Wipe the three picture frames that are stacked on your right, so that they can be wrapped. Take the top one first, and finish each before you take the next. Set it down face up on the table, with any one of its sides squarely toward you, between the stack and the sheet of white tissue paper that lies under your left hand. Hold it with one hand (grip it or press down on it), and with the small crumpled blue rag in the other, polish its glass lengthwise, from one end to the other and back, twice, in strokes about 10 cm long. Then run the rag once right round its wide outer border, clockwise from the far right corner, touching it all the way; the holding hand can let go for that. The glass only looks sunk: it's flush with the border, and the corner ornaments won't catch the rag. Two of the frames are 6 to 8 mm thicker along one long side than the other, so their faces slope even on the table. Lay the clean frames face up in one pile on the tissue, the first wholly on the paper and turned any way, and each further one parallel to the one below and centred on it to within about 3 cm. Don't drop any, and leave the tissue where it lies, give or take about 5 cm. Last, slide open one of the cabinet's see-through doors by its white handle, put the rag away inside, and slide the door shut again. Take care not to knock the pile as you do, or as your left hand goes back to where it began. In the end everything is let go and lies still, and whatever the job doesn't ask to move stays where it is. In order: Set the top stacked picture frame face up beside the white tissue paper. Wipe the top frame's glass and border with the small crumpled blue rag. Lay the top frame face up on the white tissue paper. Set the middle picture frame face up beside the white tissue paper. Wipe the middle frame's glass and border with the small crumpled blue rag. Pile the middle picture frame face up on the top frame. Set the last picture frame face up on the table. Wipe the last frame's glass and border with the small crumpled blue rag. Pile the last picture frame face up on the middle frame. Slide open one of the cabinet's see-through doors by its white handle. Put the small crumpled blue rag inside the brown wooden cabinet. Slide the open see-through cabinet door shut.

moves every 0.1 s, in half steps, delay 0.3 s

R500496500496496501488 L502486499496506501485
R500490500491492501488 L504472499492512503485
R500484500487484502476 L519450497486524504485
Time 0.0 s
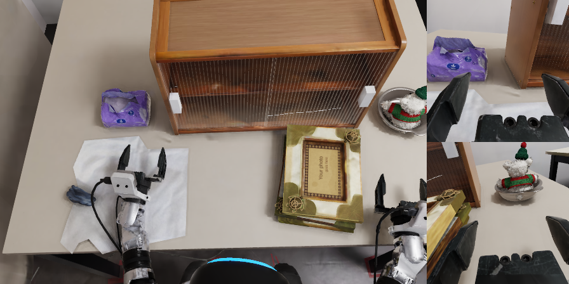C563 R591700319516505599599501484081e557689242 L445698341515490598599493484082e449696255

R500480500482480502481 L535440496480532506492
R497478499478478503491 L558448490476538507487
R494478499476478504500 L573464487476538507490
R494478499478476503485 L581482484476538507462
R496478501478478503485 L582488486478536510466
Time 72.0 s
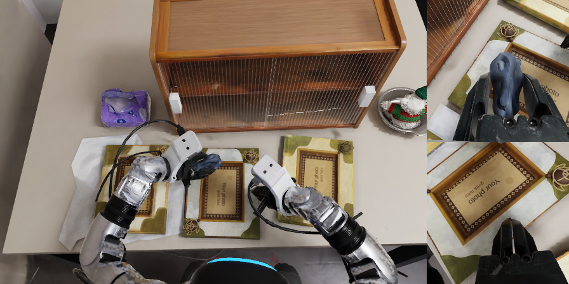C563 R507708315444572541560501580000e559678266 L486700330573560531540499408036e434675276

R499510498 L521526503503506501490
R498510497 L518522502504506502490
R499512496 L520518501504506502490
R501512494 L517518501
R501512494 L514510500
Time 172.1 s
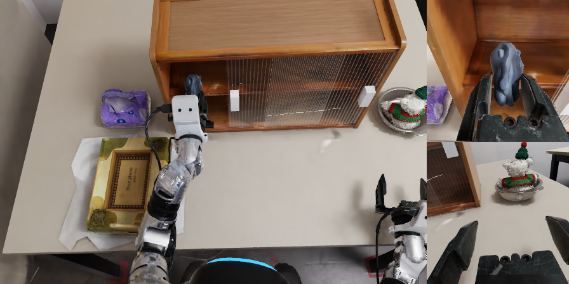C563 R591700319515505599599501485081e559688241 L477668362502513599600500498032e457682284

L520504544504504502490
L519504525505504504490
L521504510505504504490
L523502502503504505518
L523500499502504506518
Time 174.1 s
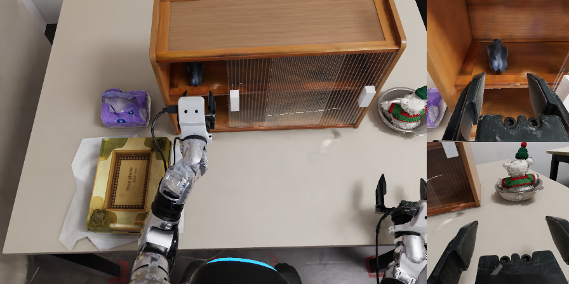C563 R591700319515505599599501485081e559688241 L480668356505511599600502495046e456684281

L538518463500520507500
L539520476499514506500
L539520486499510503500
L535520488499508503500
L526520492499506503500
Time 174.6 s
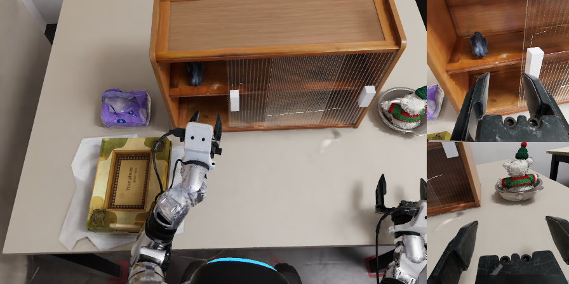C563 R591700319515505599599501485081e559688241 L487670345519510598598509480039e453688276

L521520496
L517518496
L515518497
L512516499
L512516499
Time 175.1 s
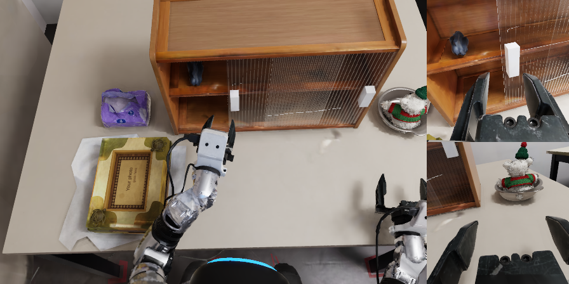C563 R591700319515505599599501485081e559688241 L494672343524509597596511475039e455689276

L512516499
L507512500
L501510502
L498508501
L498506501
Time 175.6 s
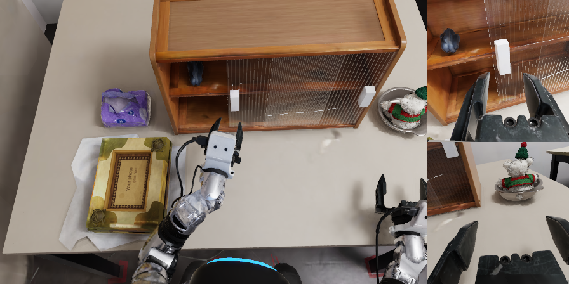C563 R591700319515505599599501485081e559688241 L497674343524510597596511475039e457690276

L498506501
L498506501
L498506501
L498504501
L498504501
hold
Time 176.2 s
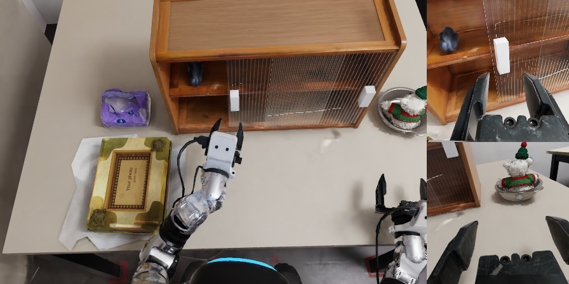C563 R591700319515505599599501485081e559688241 L497674343524510597596512475039e457690276

hold
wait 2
L501504509
L503510519
L509514535
L512512547
